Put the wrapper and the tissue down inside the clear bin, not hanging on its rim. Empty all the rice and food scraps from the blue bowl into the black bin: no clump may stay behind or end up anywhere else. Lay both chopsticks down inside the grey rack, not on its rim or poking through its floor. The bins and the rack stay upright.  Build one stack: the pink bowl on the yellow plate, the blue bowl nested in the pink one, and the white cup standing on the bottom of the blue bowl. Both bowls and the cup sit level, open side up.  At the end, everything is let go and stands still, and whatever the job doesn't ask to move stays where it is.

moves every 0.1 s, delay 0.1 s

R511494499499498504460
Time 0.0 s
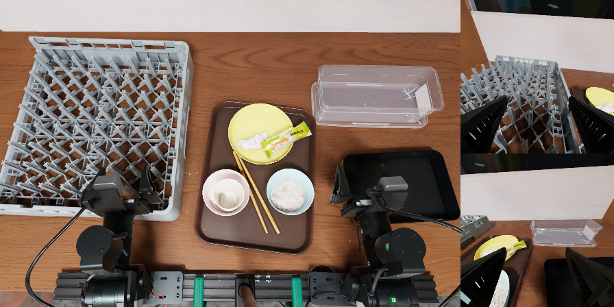C570 R568655296496512599600504504091 L442655298496513599600492505091

R522488499497495507460
R526481498497490512460
R517468499499481514460
R507462500502476514461
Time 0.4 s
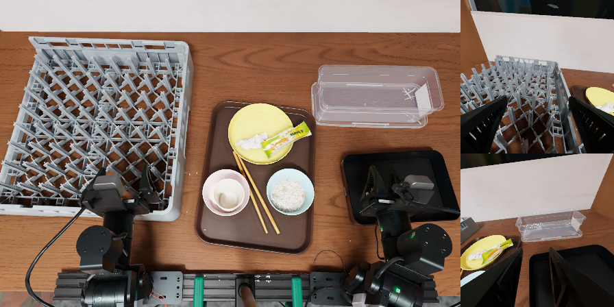C570 R585655296503520598599515494021 L442655298496513599600492505091

R506464502502474515480
R510465503503474514500
R511467504504478510500
R516468506504479509500
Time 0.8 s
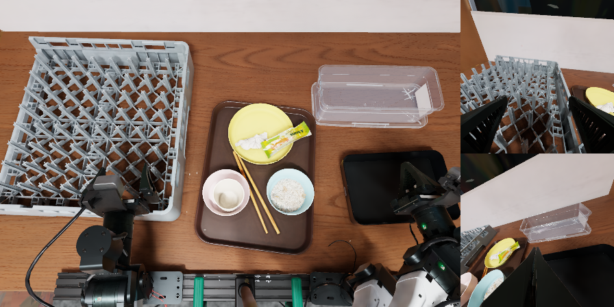C570 R591651297485522596593536506000 L442655298496513599600492505091

R522470508504481510500
R523469508506485504500
R526473510507485504500
R530473513507485504500
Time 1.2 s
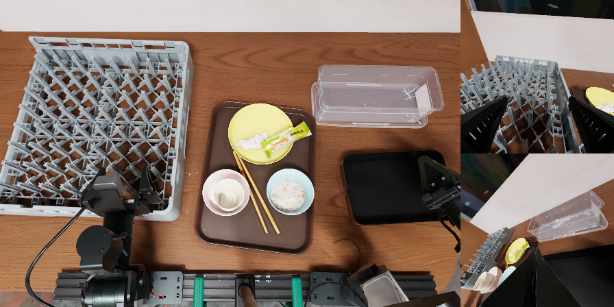C570 R598648298466523591580558515000 L442655298496513599600492505091

R530476514510488498500
R534480517512489494500
R536481519510489499500
R535486518512492495500
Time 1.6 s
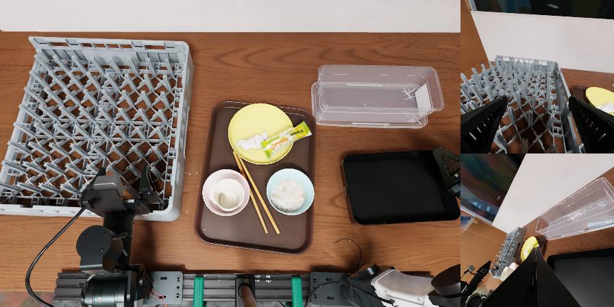C570 R606644302448518583558579520000 L442655298496513599600492505091

R537494521514492493500
R535493525509495496500
R531497522509498493500
R516497513507500494500
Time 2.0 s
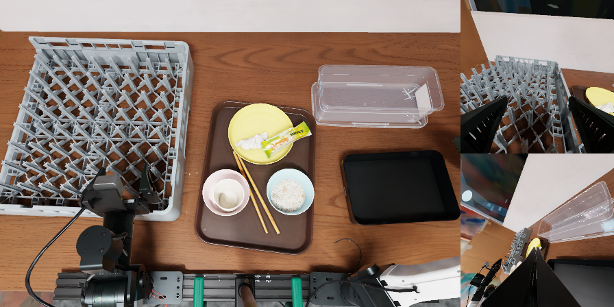C570 R617645308442514580556579527000 L442655298496513599600492505091

R506492507505500496500
R505492506505500497500
R505493506505501498500
R504494505504501499500
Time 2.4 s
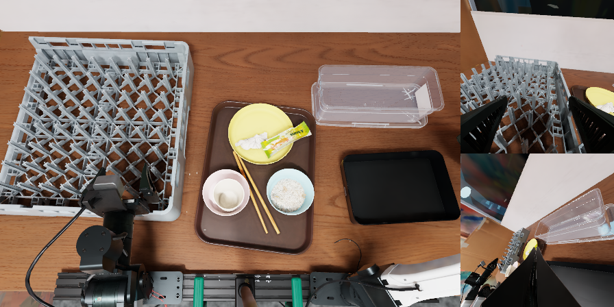C570 R618644309442514580558577528000 L442655298496513599600492505091

R503495505503501500500
R502497503
R502498502
hold
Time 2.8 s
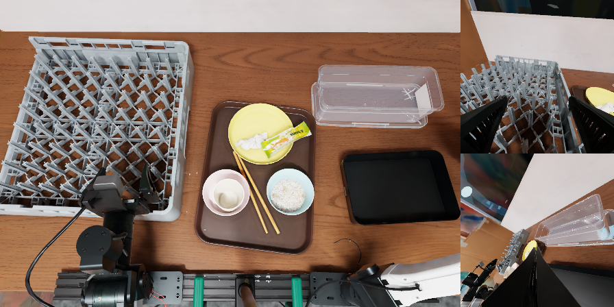C570 R618643310443512581558575530000 L442655298496513599600492505091

hold
hold
hold
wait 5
R496501500499501499540 L507501498497503501460
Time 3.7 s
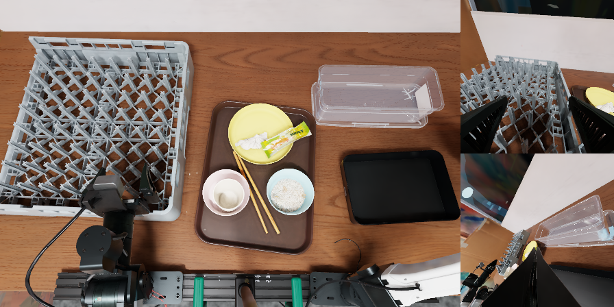C570 R619643310443511581558575530000 L442655298496513599600492505091

R491503501498502498540 L513501496494506502460
R481502500494504501540 L523497493491510503467
R471496499489505505523 L530488492491514505485
R460495499484509508514 L531485491490515506493
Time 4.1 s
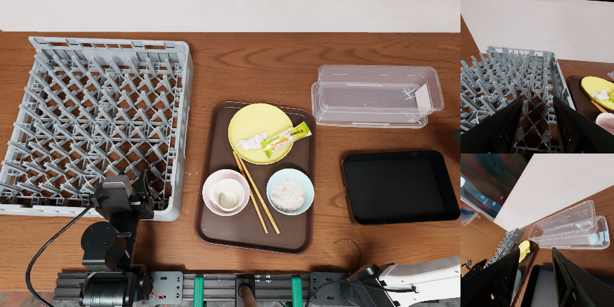C570 R617646312447515583569564532059 L448659296506526596600493496037

R453503499479513511500 L529488492489514506500
R459507496476513516500 L521488494493510505500
R462513497474516517500 L520488495493509504500
R466519501477518510500 L521490494492510504500
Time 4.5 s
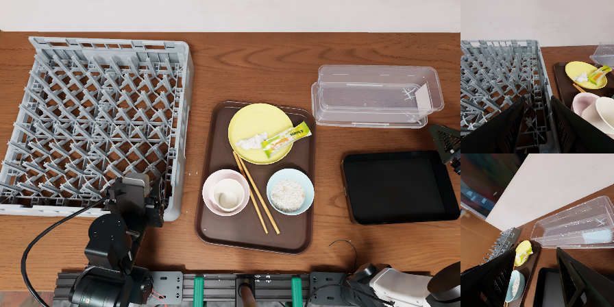C570 R604644313453525585572567520062 L457659293518540590598497482037

R467519501480518505500 L521489495493510504500
R469517500480520503500 L522490495493510504500
R471519501480521500500 L524490495491511504500
R477518501483520498500 L521490496492509503500
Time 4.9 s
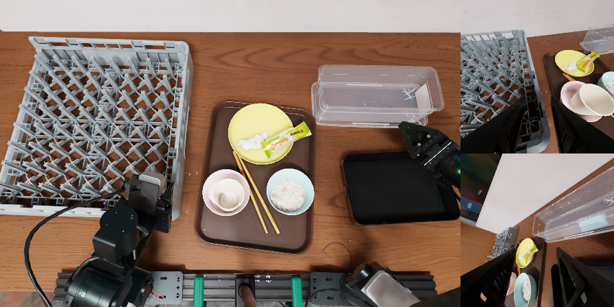C570 R590647315459537584572570504062 L464660290526551582596499470037

R480517502484522496500 L522490496492510502500
R479518502484524494500 L525490494491511502500
R483517501486522494500 L524490495492510501500
R486518500486524494500 L526491497491511501500
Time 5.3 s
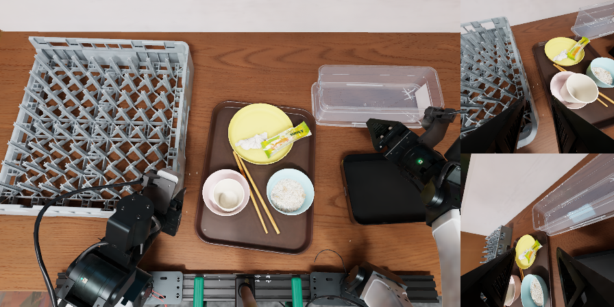C570 R576650317469551581575565488062 L470661288532562572592500460037

R486520500485526493500 L527494497490512500500
R488515500487524493500 L526494497490511500500
R491509503490526492500 L523499501491512499500
R489504508491526490500 L521502506491513499500
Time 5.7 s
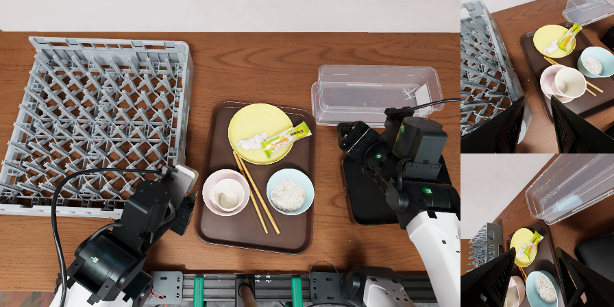C570 R564657316480566573576557469062 L476662287535572559587497451037

R490501508493524491500 L518503507492513499500
R490499509494525491500 L514496506497510498500
R487499510494526491500 L511488505501507497500
R486497511496523492500 L509485505503505497500
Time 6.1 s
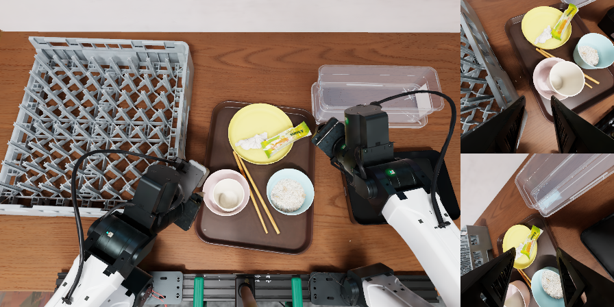C570 R554661317496578562576543451062 L480667287538580547583493444037

R485497511497523492500 L507485506504503497500
R482497511497523491500 L505487505503502497500
R480496512499521492500 L505488505503502498500
R480497513500521493500 L504489505503501498500
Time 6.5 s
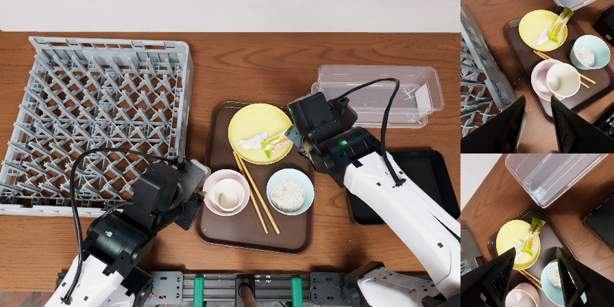C570 R543664318511586550572528436062 L481665287541578547581493442037

R484496512500520494500 L503494503
R484496513502518495500 L501498501
R487496512503515495500
R493495509504512496500
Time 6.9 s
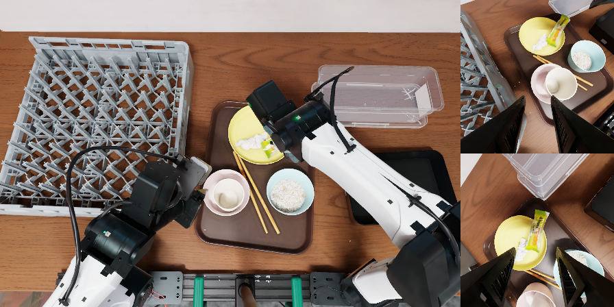C570 R535666320522589540564517425062 L481663288542577548581493441037

R500498510504511496500
R506500510503510495500
R508502510502509495500
R509503510502508495500
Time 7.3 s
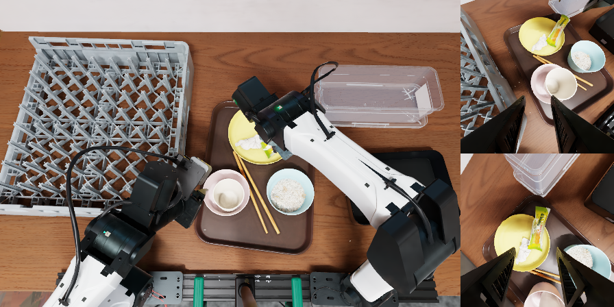C570 R532668321527590535559514420062 L481663288542577548581493441037

R508502510502508495500
R509502509502508495500
R509503509502508495500
R510500508503506496500
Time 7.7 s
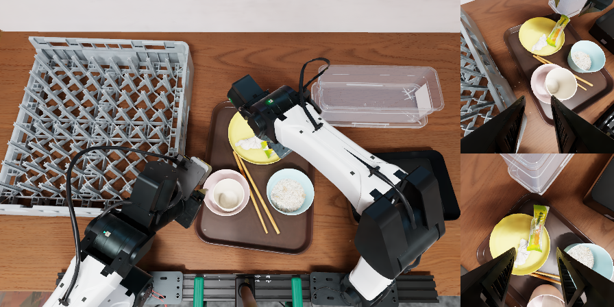C570 R532670322530590530556509418062 L481663288542577548581493441037

R510497508504505496500
R510495508504505497500
R510495508505505497500
R511496507505504497500
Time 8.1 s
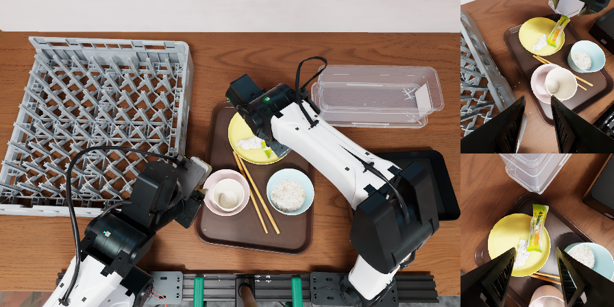C570 R531671322531591529555508417062 L481663288542577548581493441037

R511496507504504496500
R510497505503503496500
R506497504503502497500
R503498503
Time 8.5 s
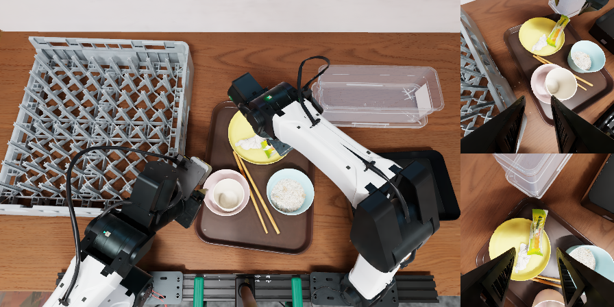C570 R533670323534589530553509416062 L481663288542577548581493441037

R502499502
hold
hold
hold
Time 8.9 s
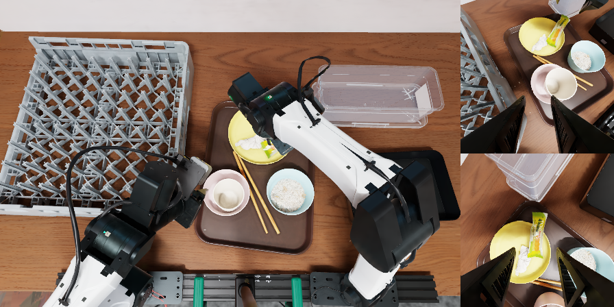C570 R534670324535588531552509415062 L481663288542577548581493441037

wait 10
R507509506 L508502498500503500500
R515518512 L515504496500506500500
R521528512 L519515502499506501500
R524537505495499498500 L518525508498503501500
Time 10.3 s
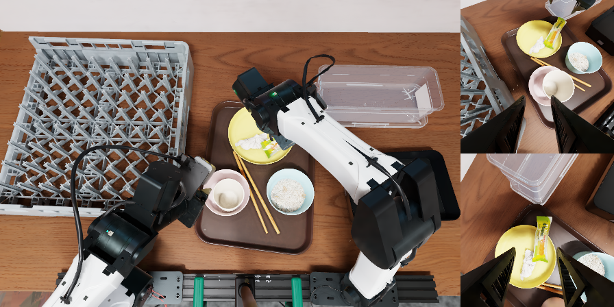C570 R537671329534588534550514415062 L485663289545575548578493438037

R524542502494498497500 L514535510497501502500
R523543502495497498500 L511543506495500503500
R518533498495497498500 L504538499494499504500
R517531496494496498500 L502533497494499503500
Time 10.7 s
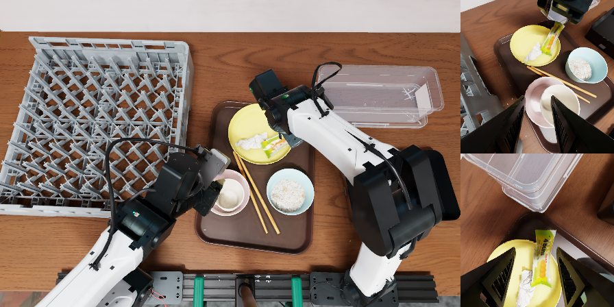C570 R544682333535587534549513414062 L491669295547574549577493436037

R515530499495496499500 L503530498495499503500
R515530498495497499500 L502528496495500503500
R514528495494497498500 L498526492494500503500
R507520492495497499500 L496520491495500503500
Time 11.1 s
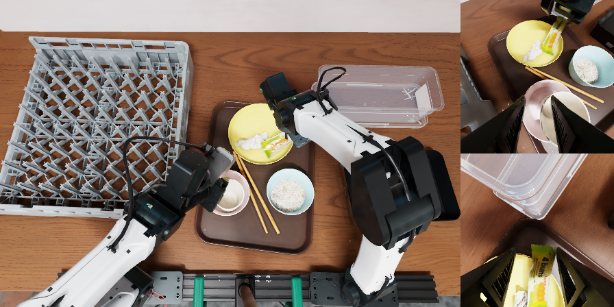C570 R549689336535587534550513414062 L494673297546575548577493437037

R503514491496497499500 L496517490496500502500
R501510491496498500500 L496516490496500502500
R501509491496498500500 L496516490496500502500
R501508491496499500500 L496515490496500502500
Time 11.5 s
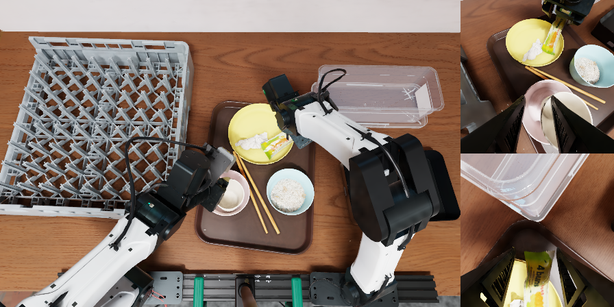C570 R550691336535588533551511415062 L494675297546575547577493437037

R501508491496499500500 L497512492497500502500
R501507492497499500500 L498507495
R501505494 L499504498
R500502497499499500495 L499502499499500501464
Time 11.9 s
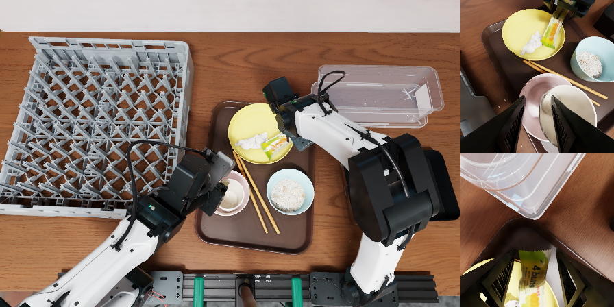C570 R550693334535589530552509415062 L493678295545577546577492437037

R500500500500500500495 L499501499499500500464
R500499500500500500493 L500501500500500500488
R500499501501500500493 L499502499499500501492
R500499501501500500493 L499501499499500501492
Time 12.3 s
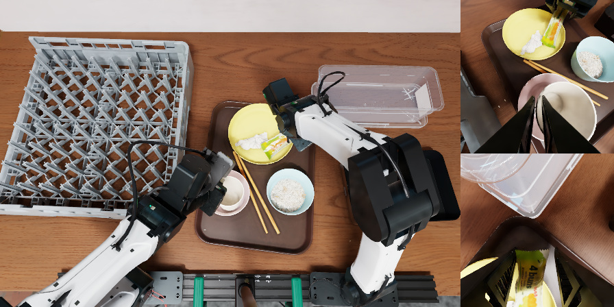C570 R550693333535589530552508415055 L493678295545577546577492437010

R500500500500500500493 L500501499500500500492
R500499501500500500493
R499499501501500500493
R499499501501500500493
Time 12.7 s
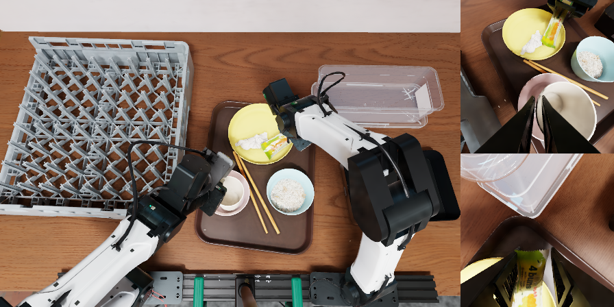C570 R550693333535589530552508415044 L493678295545577546577492437010

R500499501501500500493
R500499500500500500493
R500499500500500500493
R500499500500500500493
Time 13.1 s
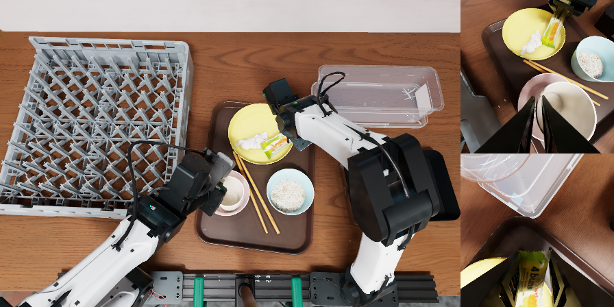C570 R550693334535589531552509415037 L493678295545577546577493437010

R500499500500500500495
R500499500500500500507
R500493500 L499497504
R499486500 L499493508
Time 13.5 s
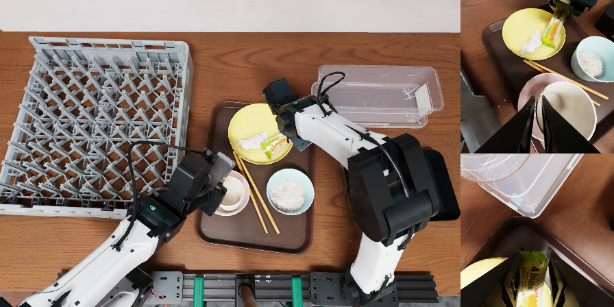C570 R550693334535589531552509415036 L493678295545577546577493437010

R499471501 L499481513
R498457504 L501468516
R499441511506500502500 L503451517
R501429517508500503500 L507434518506501496492
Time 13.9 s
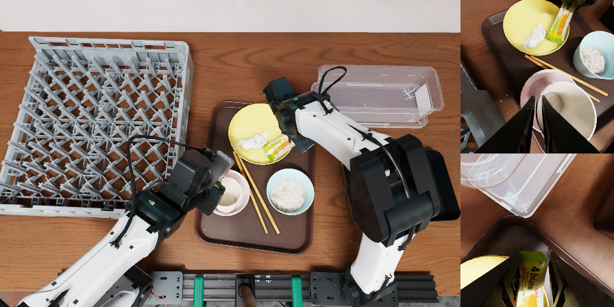C570 R552689330537589525553502415036 L491676295541581542578492438010

R508428519508500503500 L506425515507502495492
R515433521508500503500 L502421511508502494492
R511453515506500503500 L503438511509502494492
R504469510505499503500 L504458511509502494492
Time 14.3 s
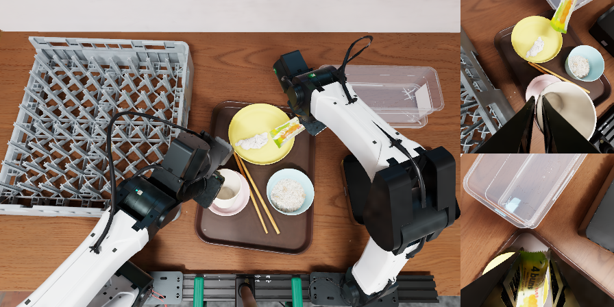C570 R555672335537589527551505414036 L491661296540582541578492438010

R498481505504499502500 L504474509506502496492
R497483504504499502500 L503478507505501496492
R497483504504499502500 L503478508505501496492
R497483504504499502500 L503478508506501496492
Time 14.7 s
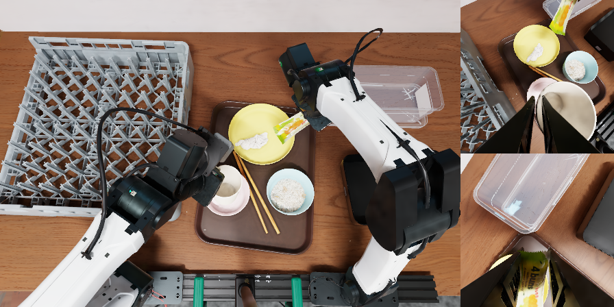C570 R556670336536589528552505415036 L491657296542580542578492438010

R498485504504500502500 L503481507505501497492
R498488502504500502500 L502487504503501498492
R499493501 L501493502
L500497501
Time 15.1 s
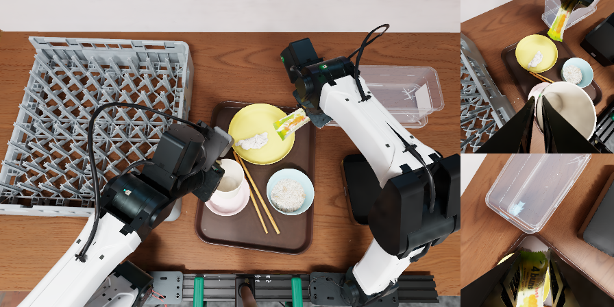C570 R556666337535588531552509415036 L492653298544578545577493437010

R500502499
R500503499
R500502499
R501503499
R500502499
R501502499
R501502499
R500502499
R500502499
R511496504501504500500 L498489501
R521491509503507500500 L496478501
R531484515506511501500 L486475507502497499492
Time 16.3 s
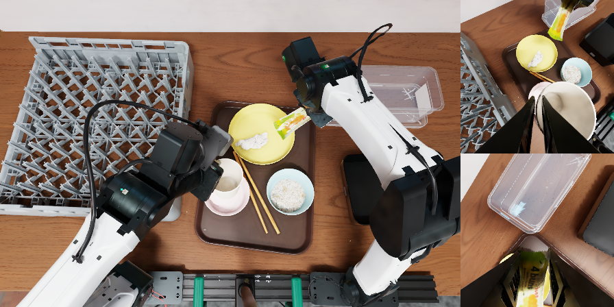C570 R557665337535588531551510415036 L491650298544578544578492437010

R535477520509513502500 L477481512502494499492
R536475521510515502500 L470487512501493500492
R525482516507511501500 L480492508501496500492
R525483516507511501500 L479496508501497499492
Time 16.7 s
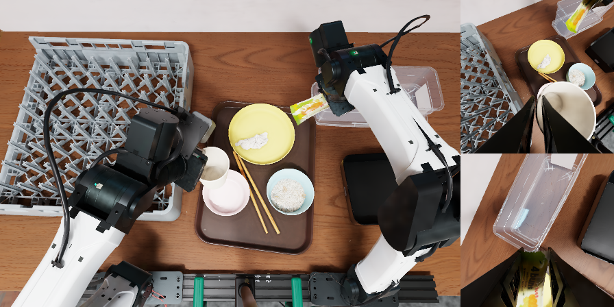C570 R569658342537587533538518409036 L482643303539577550583493445010

R528484517507512500500 L473501509500495499492
R536483520507515501500 L466503512500493499492
R529491517505512500500 L477504508500497500492
R530498518504513500500 L477505507500497500492
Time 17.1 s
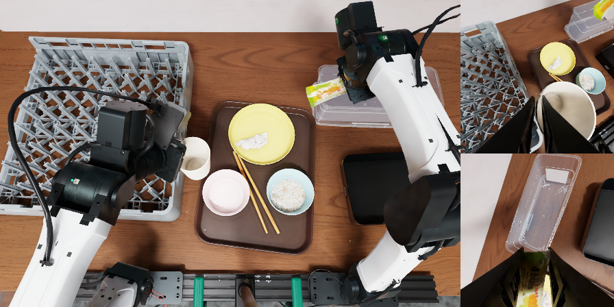C570 R578650346540585536527527407036 L472643307535577554588493453010

R532501519503514500500 L473507509500496500492
R540499523504517501500 L466508512499494500492
R532501517503513500500 L477509508499497500492
R529513516500512501500 L477510510499497499492
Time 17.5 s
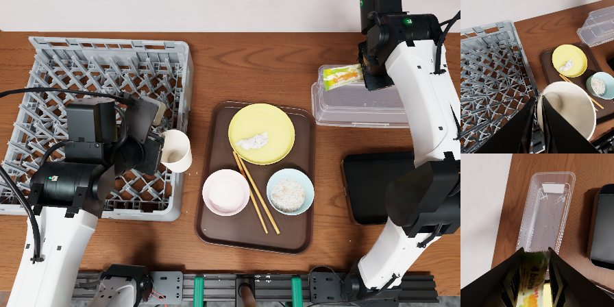C570 R587648350542584534515530406036 L462643310531576557591493460010

R527524516497512501500 L473509512499496499492
R532533519495514502500 L466510515499493499492
R525530514495511501500 L478508511499497499492
R516535510495508502500 L480504511500497499492
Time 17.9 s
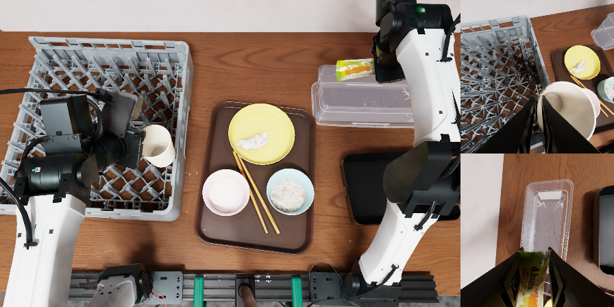C570 R598654355545586525502527404036 L450646314525577559595492469010

R509539508493505502500 L478503513501497499492
R508547507490505502500 L472504515501495499492
R507543506491504502500 L480505512500497500492
R505545503491503503500 L492504507
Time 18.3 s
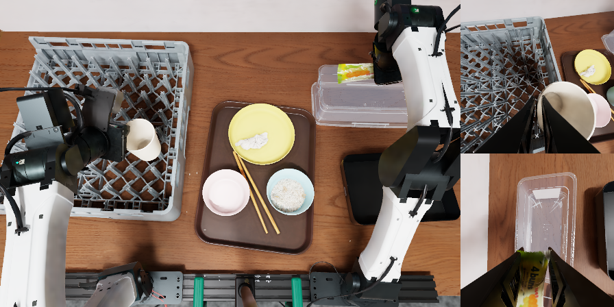C570 R599662356544588518499521402036 L442646317522577560597492475010

R503543503492502503500 L500502504
R502543503491502502500 L501502504
R502544502491502502500 L501502503
R502534502494502502500 L501502504
